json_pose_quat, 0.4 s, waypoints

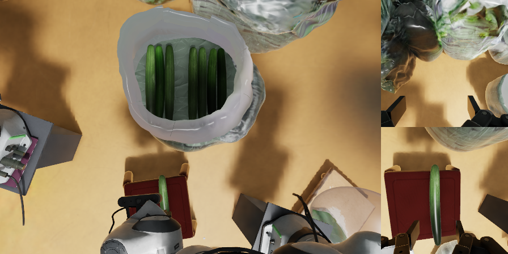R -91 -53 457, 7 -20 -98, 44 -87 21, 57. L 350 536 888, 46 2 -89, 2 -100 -2, 88. Camera 169 -14 1431, 5 -4 -100, 35 -94 6
{"right": {"position": [-0.091, -0.053, 0.457], "rotation": [0.105, 0.968, 0.229, 0.010], "gripper": 0.057}, "left": {"position": [0.350, 0.536, 0.888], "rotation": [0.011, -0.972, -0.005, -0.236], "gripper": 0.088}}

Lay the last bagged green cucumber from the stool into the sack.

{"right": {"position": [-0.136, -0.060, 0.381], "rotation": [0.108, 0.965, 0.238, 0.025]}}
